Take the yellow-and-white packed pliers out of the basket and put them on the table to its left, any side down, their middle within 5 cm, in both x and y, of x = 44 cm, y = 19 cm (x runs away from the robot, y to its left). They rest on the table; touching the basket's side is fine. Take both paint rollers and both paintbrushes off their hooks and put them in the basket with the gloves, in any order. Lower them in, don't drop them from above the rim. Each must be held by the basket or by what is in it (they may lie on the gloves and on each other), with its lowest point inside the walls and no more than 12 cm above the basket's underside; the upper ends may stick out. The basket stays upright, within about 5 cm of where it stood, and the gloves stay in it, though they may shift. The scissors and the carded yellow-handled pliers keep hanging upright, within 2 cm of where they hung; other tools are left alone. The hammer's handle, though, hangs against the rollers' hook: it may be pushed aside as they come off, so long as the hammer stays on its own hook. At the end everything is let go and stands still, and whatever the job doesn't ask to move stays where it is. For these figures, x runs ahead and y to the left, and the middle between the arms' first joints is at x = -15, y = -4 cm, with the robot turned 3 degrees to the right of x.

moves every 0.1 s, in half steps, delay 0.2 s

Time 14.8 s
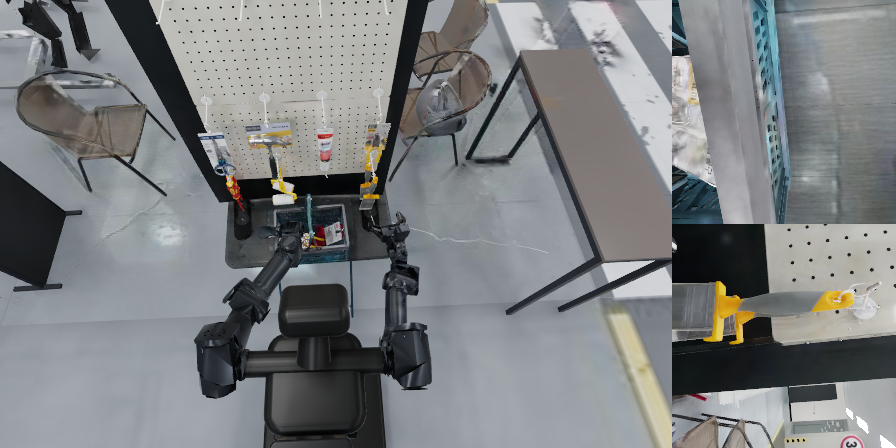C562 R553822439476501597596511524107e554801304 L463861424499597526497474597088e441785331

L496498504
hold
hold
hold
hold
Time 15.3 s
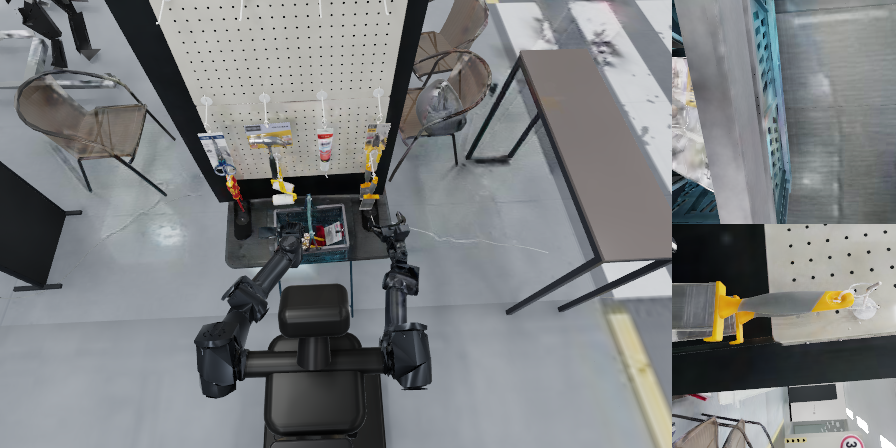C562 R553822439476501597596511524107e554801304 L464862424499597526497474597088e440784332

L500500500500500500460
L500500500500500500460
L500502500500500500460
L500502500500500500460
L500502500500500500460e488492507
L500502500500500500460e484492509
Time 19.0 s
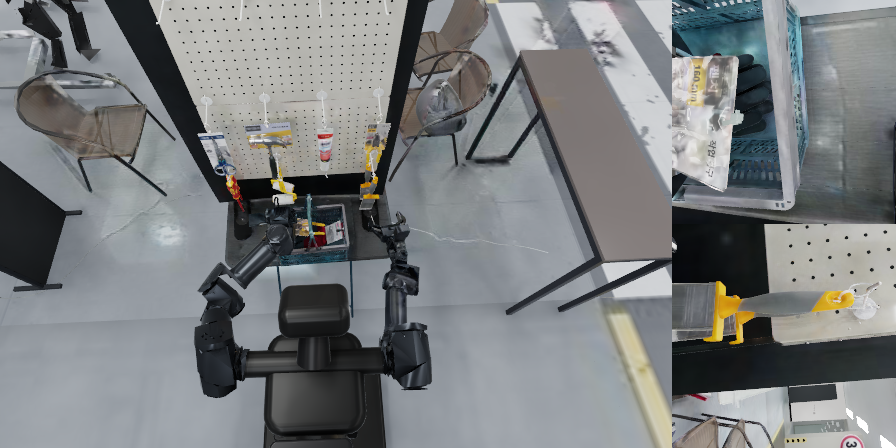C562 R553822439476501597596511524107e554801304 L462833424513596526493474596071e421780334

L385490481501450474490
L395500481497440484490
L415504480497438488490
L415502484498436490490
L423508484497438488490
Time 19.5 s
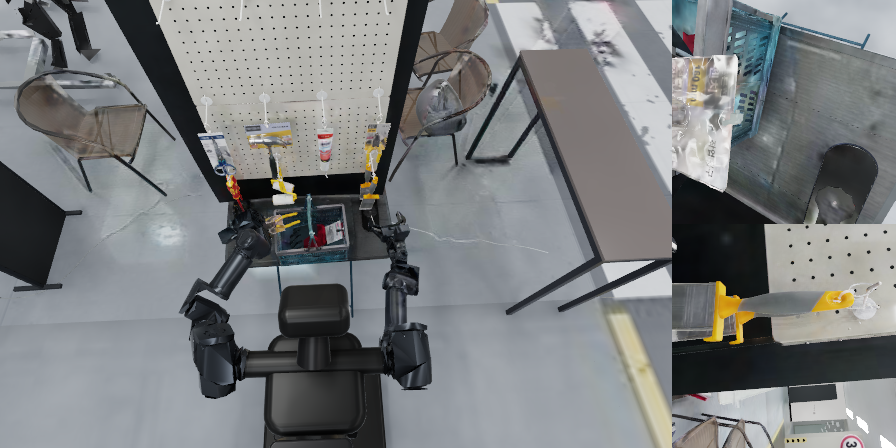C562 R553822439476501597596511524107e554801304 L437829421519592535451478584071e410784324

L427512487495438488490
L450538494492438490490
L472560503490438490490
L504592508487448487490
L513610513486456489490
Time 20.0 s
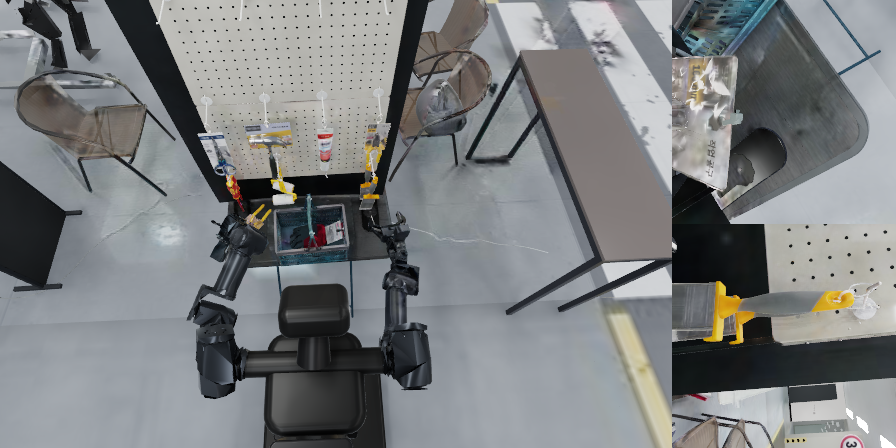C562 R553822439476501597596511524107e554801304 L418834419504592539411486543071e417787324

L524618505488476489490
L524616501490492492490
L512608499492498496490
L512596499494500496490
L508564498
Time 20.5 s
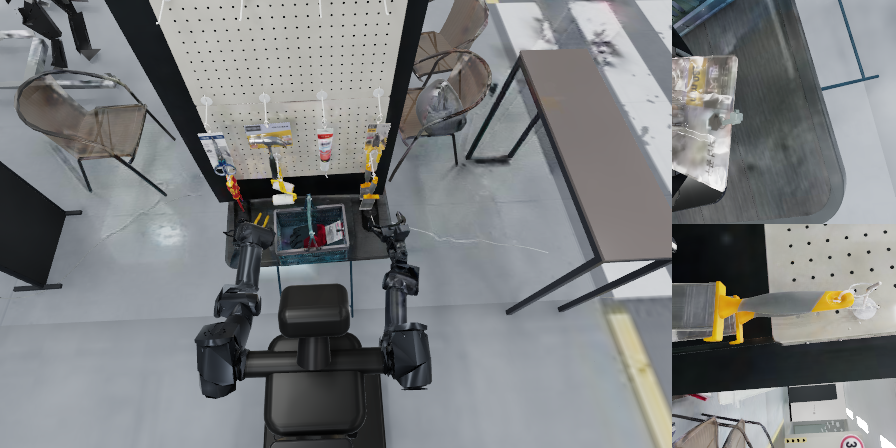C562 R553822439476501597596511524107e554801304 L420861421500595532402493521071e434784332

L506540496
L506522500
L504514498
L502506500e486492505
Le488496503
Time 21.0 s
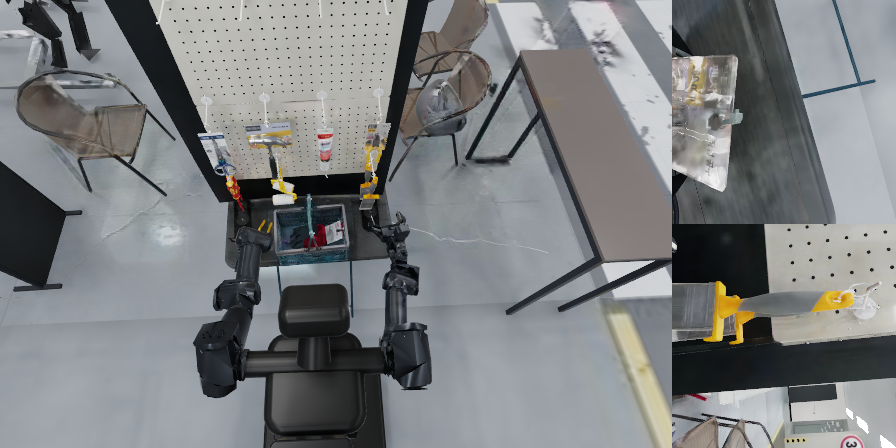C562 R553822439476501597596511524107e554801304 L421874421502595530402495521071e434778338

L488500499500502506490
hold
hold
hold
hold
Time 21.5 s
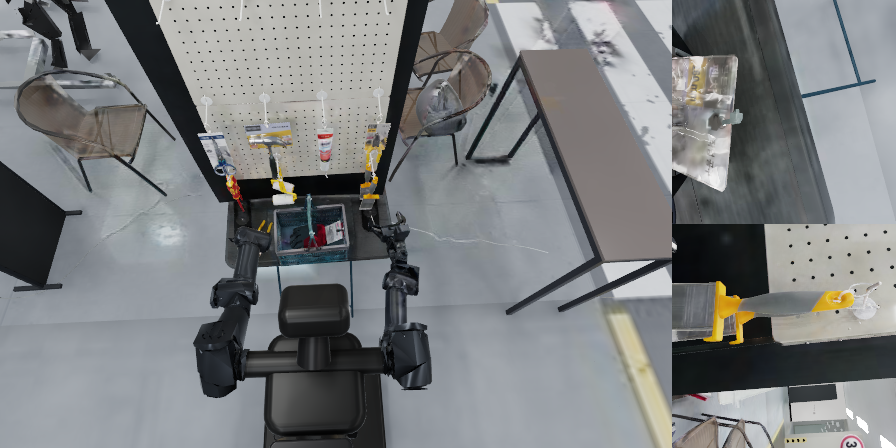C562 R553822439476501597596511524107e554801304 L421874421501595530402495520071e432778338

L502500498500500500516
L502500498500500500516
L500500498498500500514
L500504494498500500505
L500502496
L502504496
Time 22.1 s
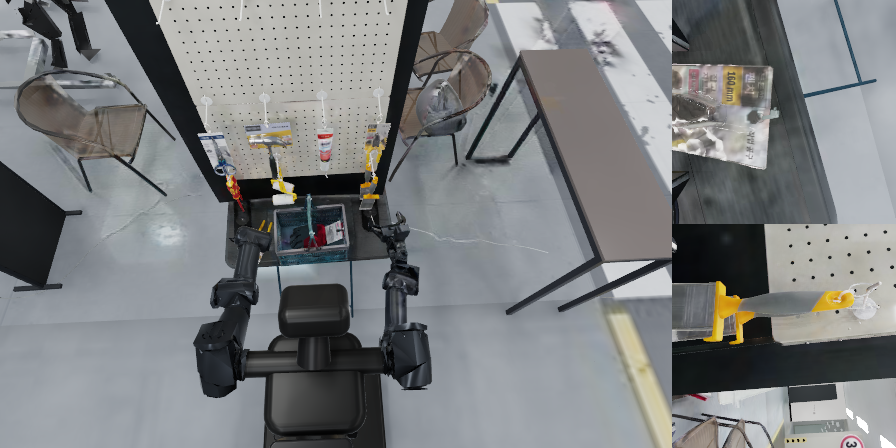C562 R553822439476501597596511524107e554801304 L421874422501595530402495520085e432778338

L502506494
L500504494
L500502496
L500504496
L500506494
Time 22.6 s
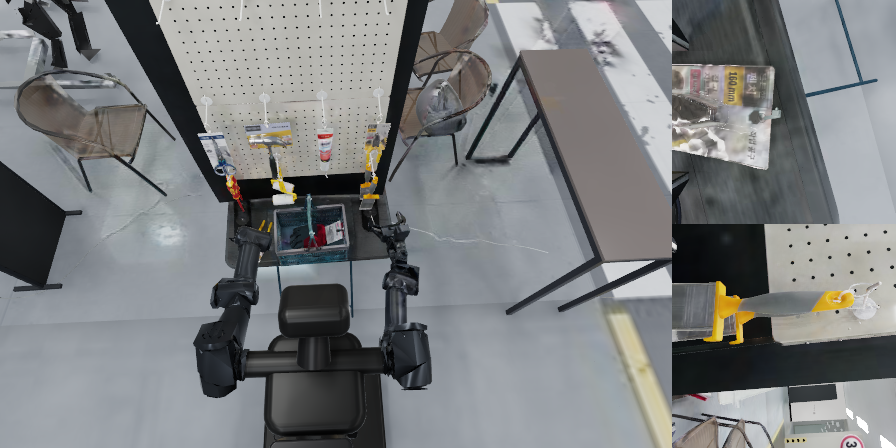C562 R553822439476501597596511524107e554801304 L421874422501595531402495520085e432778338

L500504494
L500502496
L500504496
L500504494
L500504494
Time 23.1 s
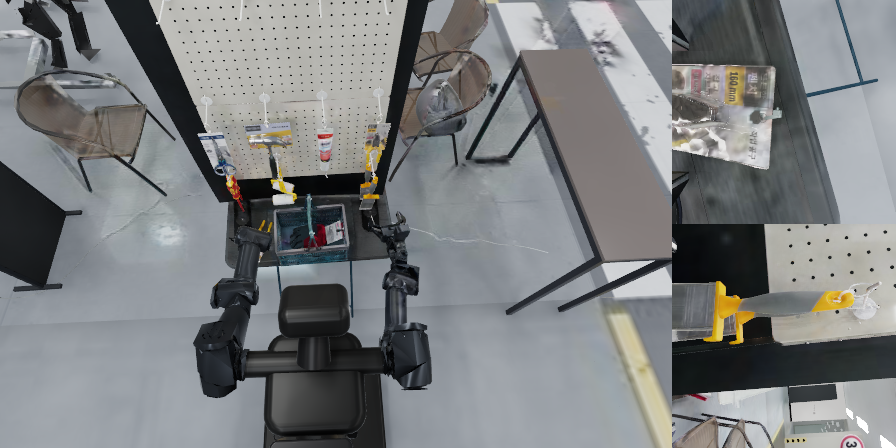C562 R553822439476501597596511524107e554801304 L421874422501595531402495520085e432778338

L500504496
L500506494
L500504494
L500502496
L500504496
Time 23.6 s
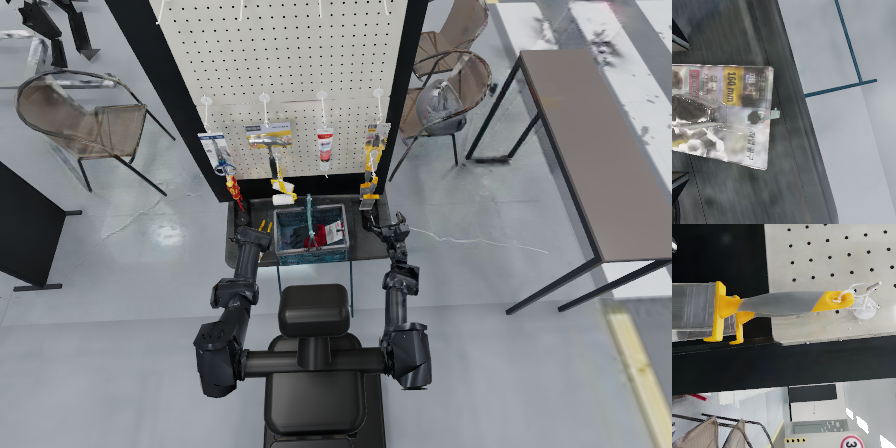C562 R553822439476501597596511524107e554801304 L421874422501595531402495520085e432778338

L500504494
L500504494
L500504496
L500506494
L500504494
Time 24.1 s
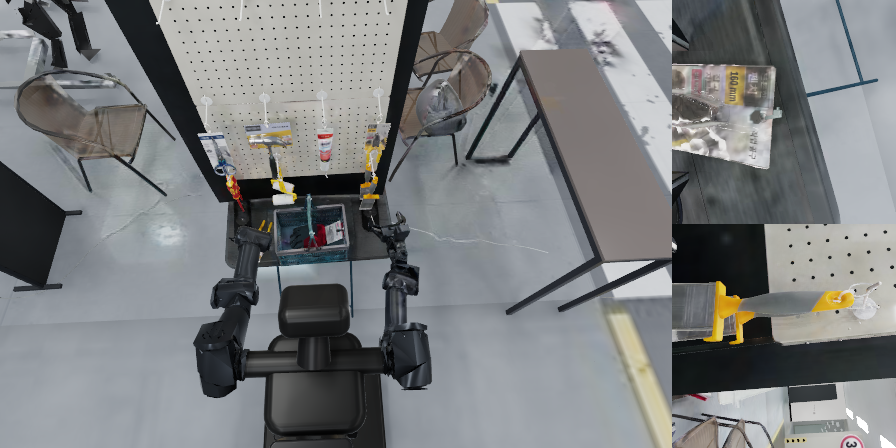C562 R553822439476501597596511524107e554801304 L421874422501595531402495520085e432778338

L500504496
L500504496
L500504494
L500502496
L500504496
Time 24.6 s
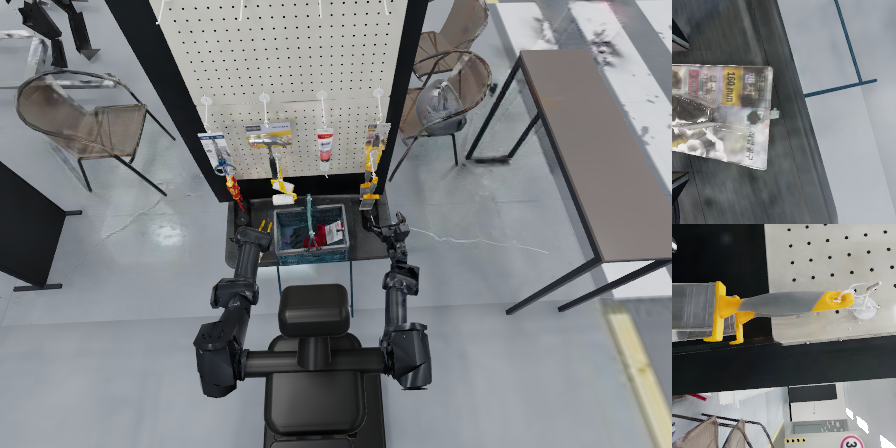C562 R553822439476501597596511524107e554801304 L421874422501595530402495520085e432778338

L500504494
L500504494
L500504496
L500506494
L500504494
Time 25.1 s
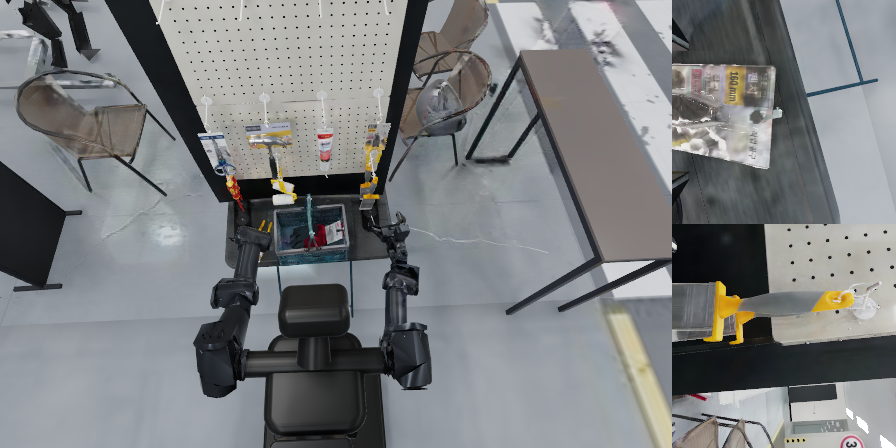C562 R553822439476501597596511524107e554801304 L421874422501595531402495520085e432778338

L500502496
L500504496
L500504494
L500504494
L500504496
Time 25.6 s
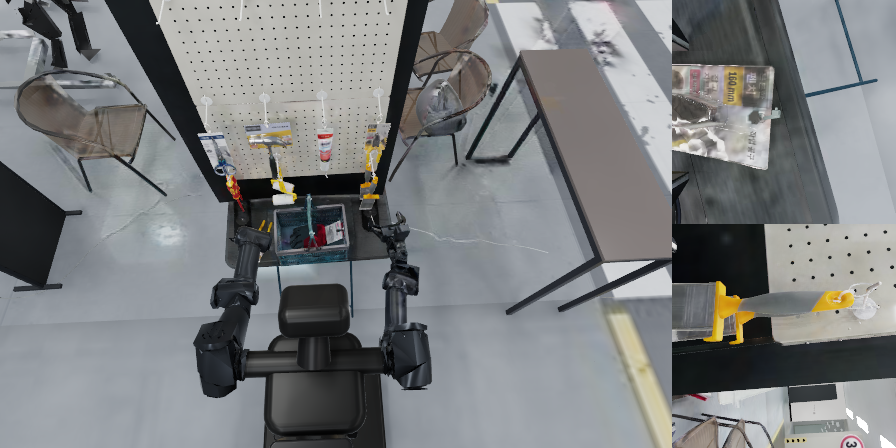C562 R553822439476501597596511524107e554801304 L421874422501595531402495520085e432778338

L500506494
L500504494
L500502496
L500504496
L500504494
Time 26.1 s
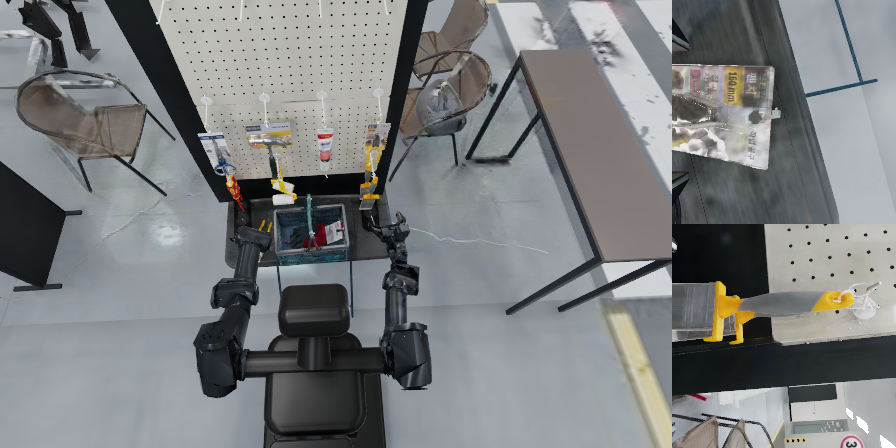C562 R553822439476501597596511524107e554801304 L421874422501595531402495520085e432778338

L500504494
L500504496
L500506494
L500504496
L500502496
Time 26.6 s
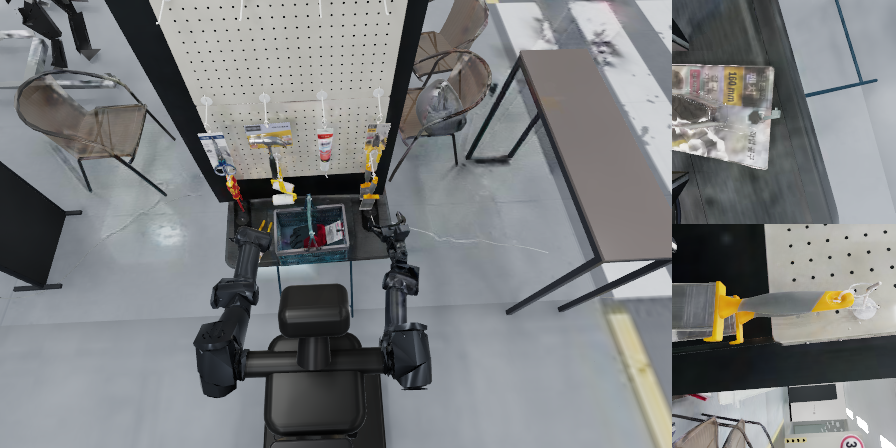C562 R553822439476501597596511524107e554801304 L421874422501595531402495520085e432778338

L500502496
L500504496
L500506494
L500504494
L500504496
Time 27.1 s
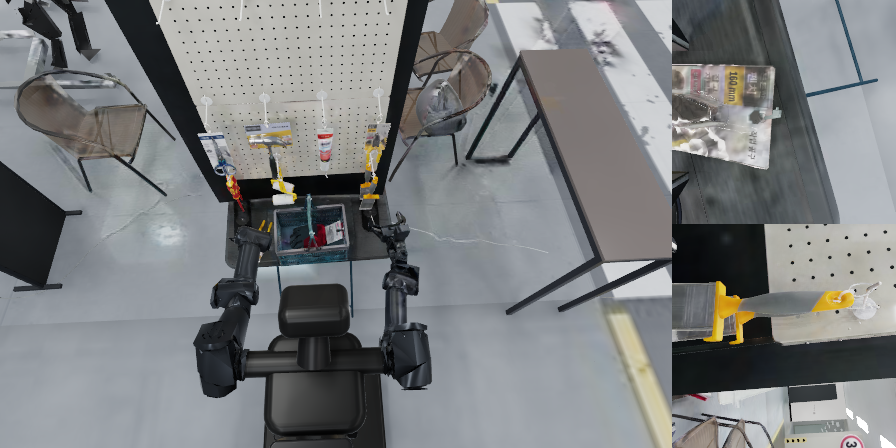C562 R553822439476501597596511524107e554801304 L421874422501595531402495520085e432778338

L500504496
L500504494
L500502496
L500504496
L501488488
L501468484
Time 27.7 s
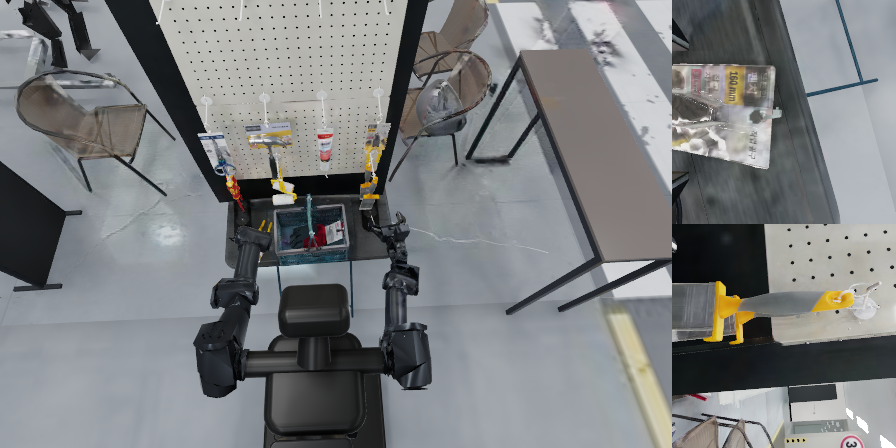C562 R553822439476501597596511524107e554801304 L421874422501595531402495520085e432779337

L499434476502512506500
L498408466503522512500
L499412472511540525500
L501428478515556533500e411528436
L501442476512562537500e400510443
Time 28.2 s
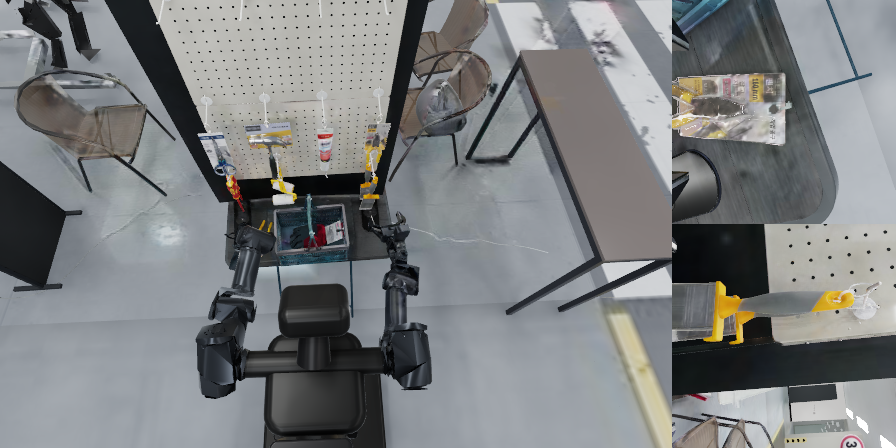C562 R553822439476501597596511524107e554801304 L421857418500594533405489530085e428787327

L497444478512562539500
L501444480512562539500
L501444482512560537500
L503444484512560539500
L505444486512558539500
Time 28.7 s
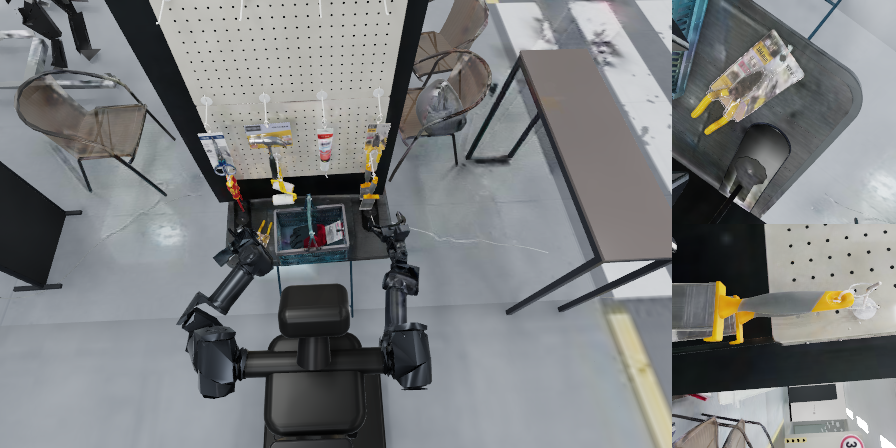C562 R553822439476501597596511524107e554801304 L421839415492587548442457569085e406788315

L514444493510556541500
L518440499512554545500e450462494
L528440507512552547500e466466504
L534444510510548549500
L545442520512546553500
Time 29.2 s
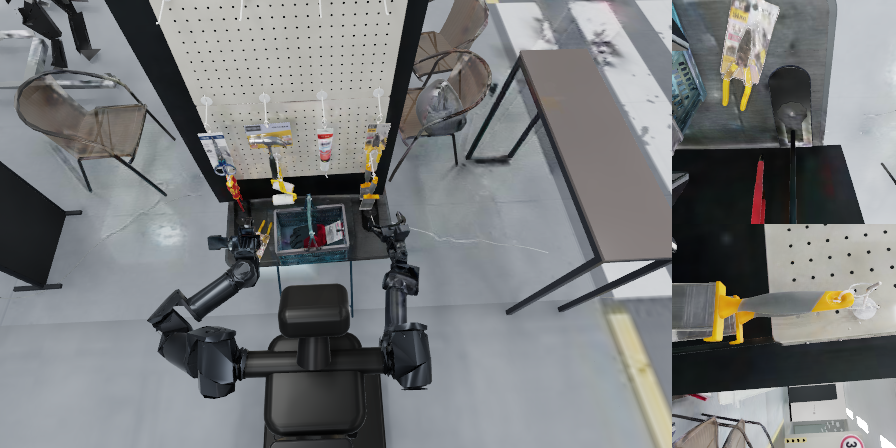C562 R553822439476501597596511524107e554801304 L425822415490577563503437577085e389778311

L553442526513542555500
L557442529513540555500
L559442531513540555500
L557442533513540555500
L557442533513540555500
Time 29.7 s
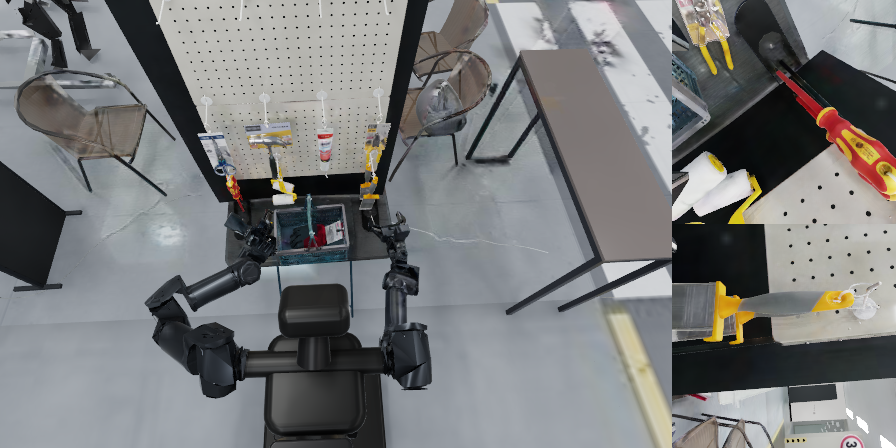C562 R553822439476501597596511524107e554801304 L439807420484562577561445557085e387771319

L554442539515540555500
L552442542515540555500
L538454550514534551500
L525464557514530545500e519474533
L512482545509520530500e513486521
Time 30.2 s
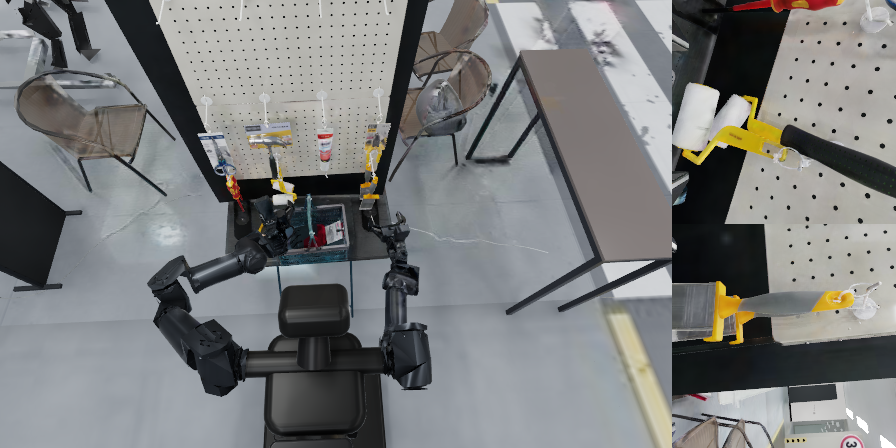C562 R553822439476501597596511524107e554801304 L454793429489544589596481521085e390762330

L505490530503510516500
L499494516502504508500
L498500506
L496504500
L496504500
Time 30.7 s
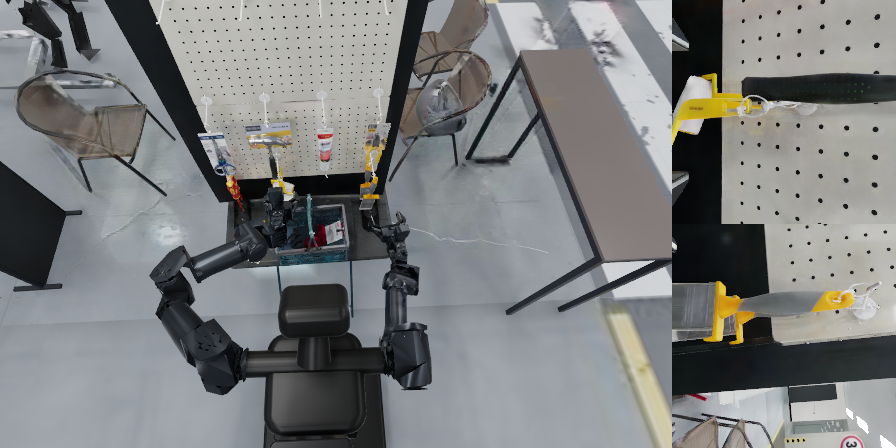C562 R553822439476501597596511524107e554801304 L457789437494537593600499507085e392758335

L496504500
L498504500
L498504500
L496504500
L496504502
L498504500
L498502500
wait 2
L495508512500500500464
L495512524500500500464
L492520544500498500473
L493522556500498500491
L492520550
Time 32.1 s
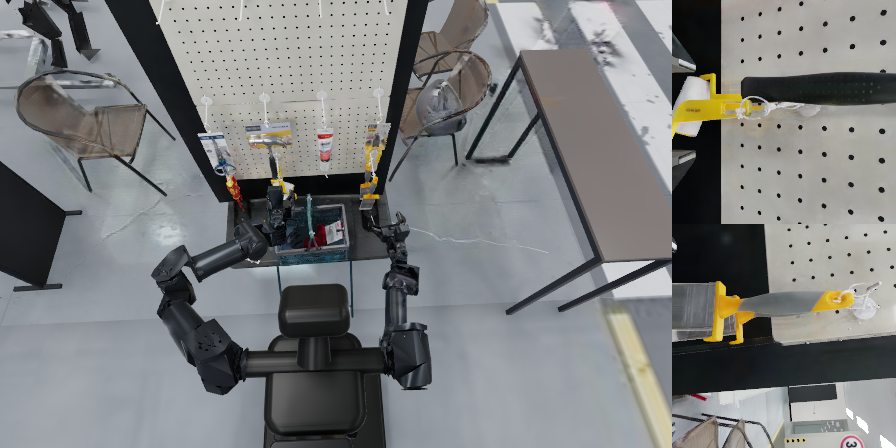C562 R553822439476501597596511524107e554801304 L456791440494538593600500507055e394758336

L494516540
L497510526
L497506514
L498502506
L498502504
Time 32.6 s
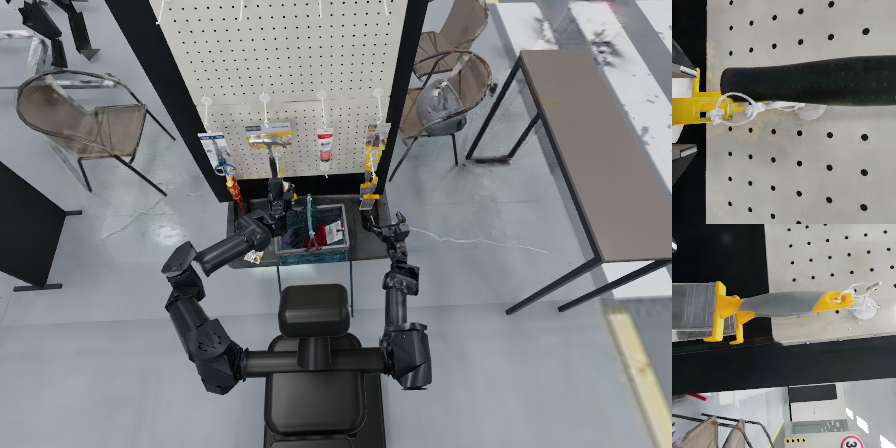C562 R553822439476501597596511524107e554801304 L455795450493538592600500507050e399759339

hold
hold
hold
hold
L500502500500500500460
L500500502500500500460
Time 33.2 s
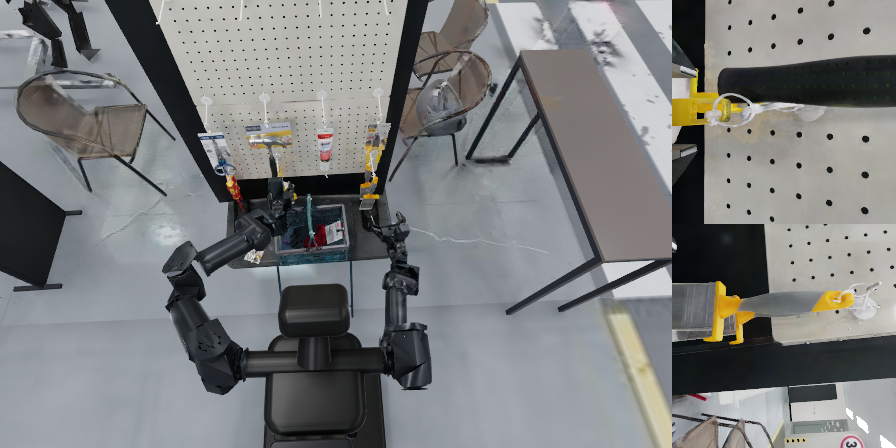C562 R553822439476501597596511524107e554801304 L455795451493538592600500508050e400759339

L500502502500500500461
L500500502500500500479
L500502502500500500479
L500502502500500500479
L500496498
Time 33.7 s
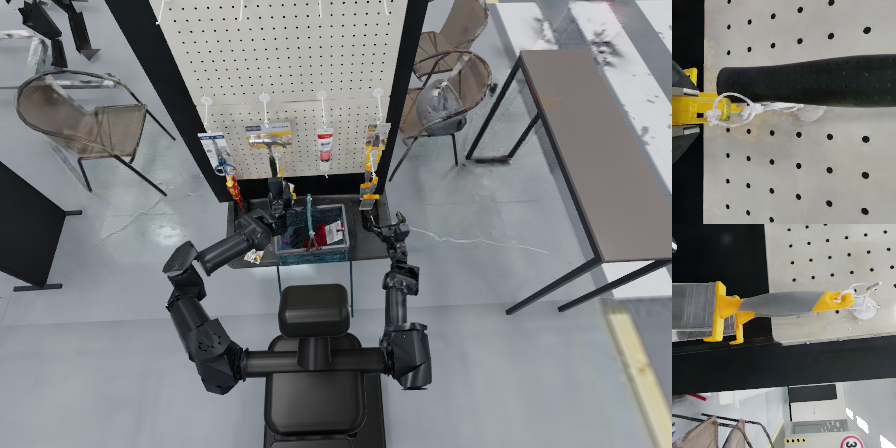C562 R553822439476501597596511524107e554801304 L455795451493537592600500508021e400759340

L500488496
L505480482
L505472470
L506478458
L504486452
